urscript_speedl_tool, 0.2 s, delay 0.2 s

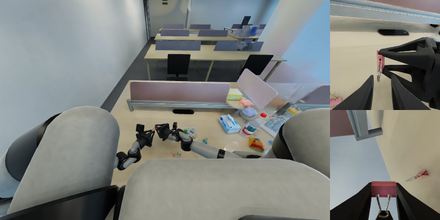R -54 570 395, -70 32 64, 11 93 -35, 31. L -83 560 354, 48 27 83, 87 -26 -42, 23. Base. Camera 690, 0 71 71, 100 0 0

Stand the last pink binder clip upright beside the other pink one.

speedl(in_tool([0.000, 0.000, 0.000, 0.00, 0.00, 0.00]), a=5) # right
rq_move(180) # right
speedl(in_tool([-0.007, 0.006, 0.023, 0.00, -0.02, -0.04]), a=5) # left
rq_move(207) # left
set_base([0.000, 0.000, 0.00])
